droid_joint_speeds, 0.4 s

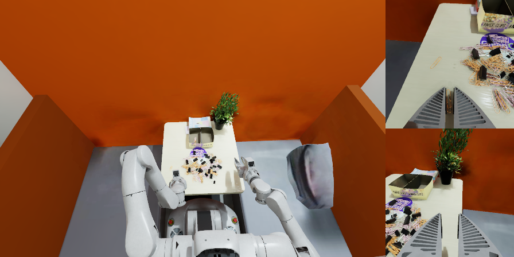R joints -89 -38 9 -144 65 -57 -35, 534 -229 128, 84 11 -53, 14 -99 1, 35. L joints -43 14 163 -144 -152 -64 43, 463 163 23, 62 7 -78, 13 -99 0, 15. Camera -81 60 1238, 62 0 -79, -2 -100 -1

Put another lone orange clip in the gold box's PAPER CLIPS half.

[0.00, 0.00, 0.00, 0.00, 0.00, 0.00, 0.00, 0.70, 0.06, -0.05, 0.01, -0.03, 0.01, -0.11, 0.02, 0.86]
